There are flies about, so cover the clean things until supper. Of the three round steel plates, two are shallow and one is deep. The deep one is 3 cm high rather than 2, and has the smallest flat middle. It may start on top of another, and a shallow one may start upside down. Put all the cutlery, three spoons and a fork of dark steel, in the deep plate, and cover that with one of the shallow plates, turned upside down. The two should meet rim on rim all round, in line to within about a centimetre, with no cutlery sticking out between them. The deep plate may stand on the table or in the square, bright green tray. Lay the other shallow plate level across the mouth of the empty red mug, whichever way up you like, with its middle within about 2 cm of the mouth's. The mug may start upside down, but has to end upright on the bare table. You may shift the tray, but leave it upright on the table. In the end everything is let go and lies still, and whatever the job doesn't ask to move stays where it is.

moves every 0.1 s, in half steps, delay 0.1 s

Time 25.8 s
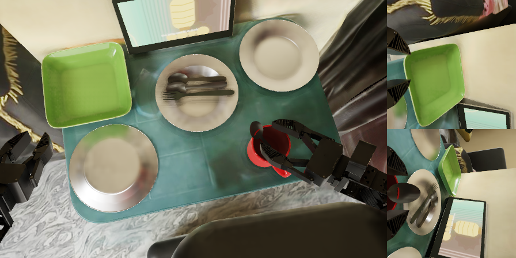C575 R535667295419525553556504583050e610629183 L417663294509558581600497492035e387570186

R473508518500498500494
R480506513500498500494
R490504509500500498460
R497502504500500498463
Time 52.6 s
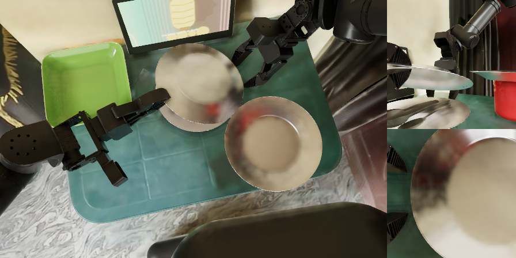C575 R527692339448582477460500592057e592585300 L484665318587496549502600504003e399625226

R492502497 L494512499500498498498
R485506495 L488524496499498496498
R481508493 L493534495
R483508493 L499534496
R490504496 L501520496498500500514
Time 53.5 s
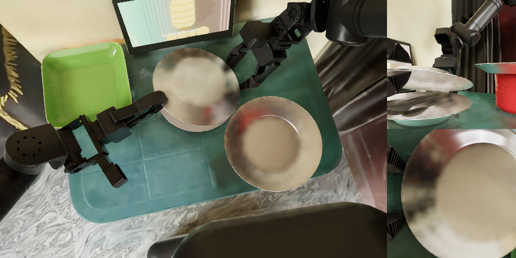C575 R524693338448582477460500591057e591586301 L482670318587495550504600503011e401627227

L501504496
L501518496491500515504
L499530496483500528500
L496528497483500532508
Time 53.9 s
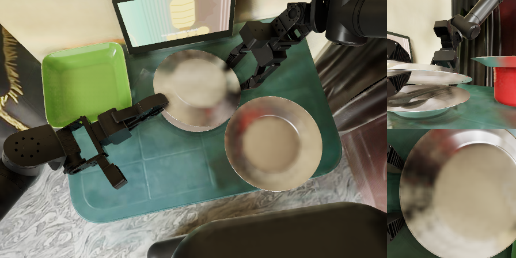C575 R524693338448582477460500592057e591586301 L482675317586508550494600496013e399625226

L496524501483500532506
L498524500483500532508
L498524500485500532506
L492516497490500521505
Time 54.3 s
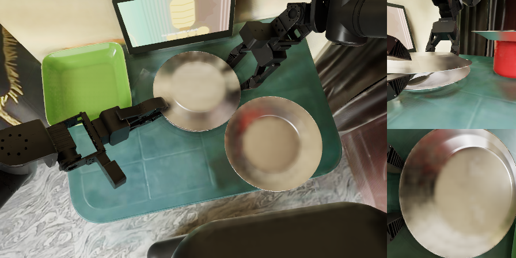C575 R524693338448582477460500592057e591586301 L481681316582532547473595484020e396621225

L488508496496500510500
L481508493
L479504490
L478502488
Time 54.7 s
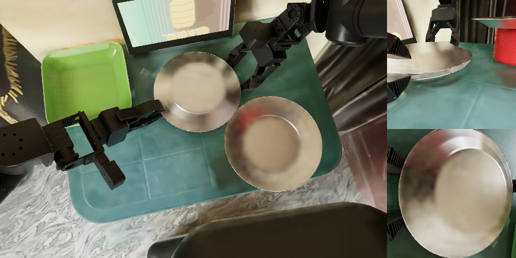C575 R524693338448582477460500592057e591586301 L478682315580539546467592481024e395619224

L476502486
L486502489
L495502495
hold
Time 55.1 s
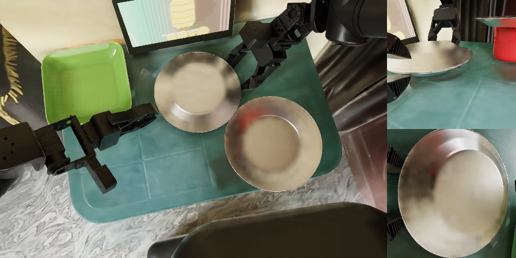C575 R524693338448582477460500592057e591586301 L475683313580539546466592481024e393617222

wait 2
R511494506 L485486491498498500500
R522488512 L468472483496496497500
R540460513502508502500 L444468481485478483500
R549432510503518505500 L435472479475460469500
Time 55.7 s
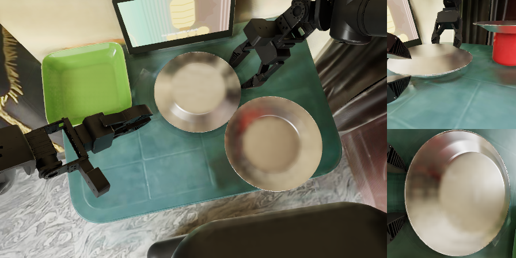C575 R527691339447582477461500592057e594584299 L471679311579537548471593477024e391614218

R566434493504544511500 L431486474467452464500
R573448474505566517500 L438488471466450462500
R583458455501572518500 L438490473464448462500
R574454456501572520500 L440490472464450462500
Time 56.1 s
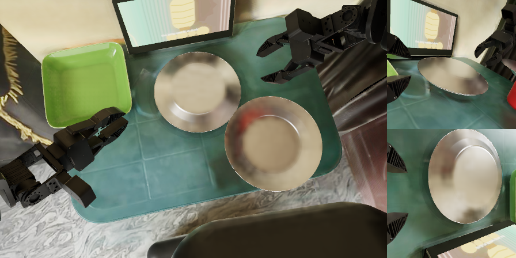C575 R541680339437577503497494600057e616575286 L457673308567530567509588452024e387605207

R574452460503572521500 L442490472466450462500
R573456462503568519500 L441490474466450462500
R533468473504540513500 L471496481478472476500
R513464482506536515500 L468494483480472476500
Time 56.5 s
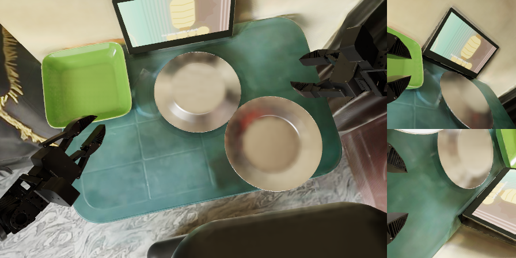C575 R558673332438570535545494589057e641583254 L445670304550531581548568444024e384595199

R526470492505532509500 L475496490485478483500
R552460482505554517500 L464496482479472480500
R568452481508564515500e476570350 L450488482471456467500
R570462467503564517500e463556358 L439486476466450462500
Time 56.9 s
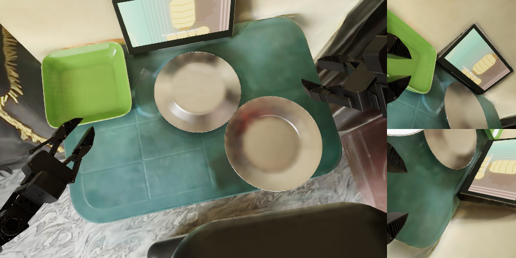C575 R566666329447563557571497570057e642606227 L437668301537536586571549449024e384588197

R548468480504542511500 L443486474466450460500
R529480487503526507500 L443482476466450460500
R513490496502512502500 L447482477470454463500
R503498496 L448480481473458467500e511430498
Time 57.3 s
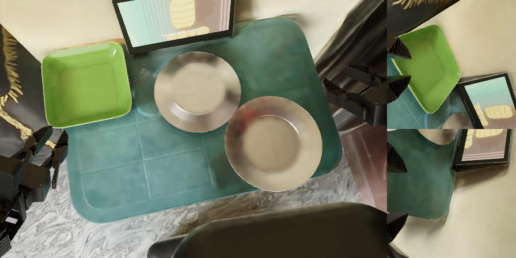C575 R575661325461559571588501547057e636613209 L424666297516550585595514473024e385575193

L462484486482470477500e510444502
L477490490488484486500
L491498494493494493500
L498496500
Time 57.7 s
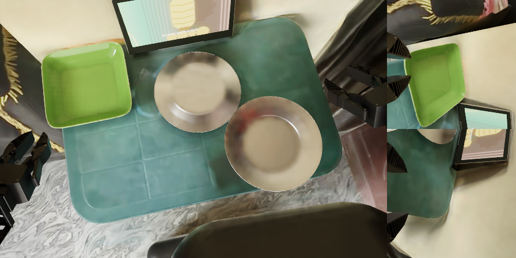C575 R575661325462559571588501547057e636613208 L416664294509558581600497492024e386566192

hold
hold
hold
hold
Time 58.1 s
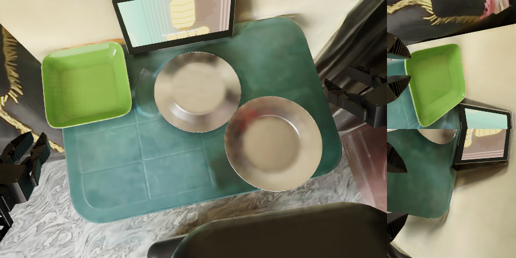C575 R575661325462559571588501547057e636613208 L416663294509559580600497492024e386565192

hold
hold
hold
hold
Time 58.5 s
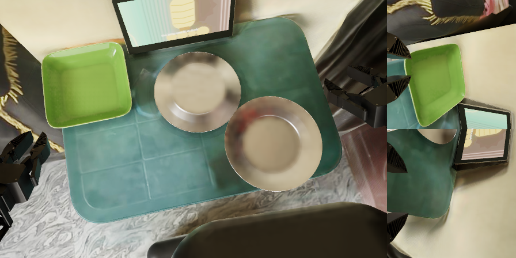C575 R575661325462559571588501547057e636613208 L416663294509559580600497491024e386565192

hold
hold
hold
hold
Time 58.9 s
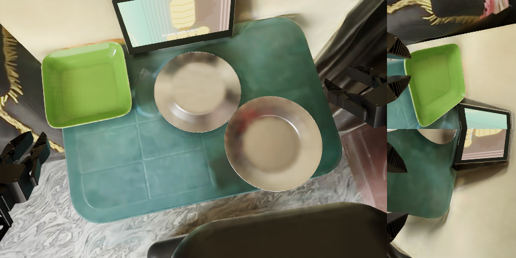C575 R575661325462559571588501547057e636613208 L416663294509559580600497491024e386565192

hold
hold
hold
hold
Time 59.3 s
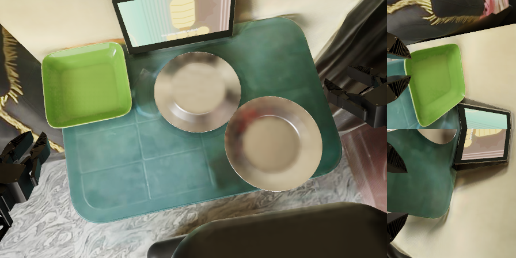C575 R575661325462559571588501547057e636613208 L416663294509559580600497491024e386565192

done
